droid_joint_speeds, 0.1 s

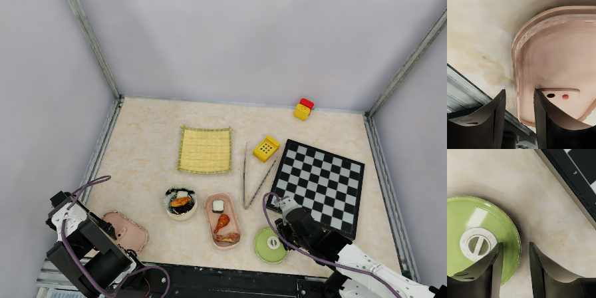R joints 43 56 23 -23 7 10, 164 -165 28, 47 30 -83, 52 -85 -2, 28. L joints 52 77 37 -50 0 -12, 98 423 19, 0 0 -100, 90 -44 0, 31. Camera -81 45 943, 53 2 -85, 8 -100 2

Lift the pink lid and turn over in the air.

[-0.03, -0.03, -0.01, 0.02, -0.05, -0.02, 1.00, 0.02, 0.00, -0.02, 0.02, 0.00, 0.02, 0.65]
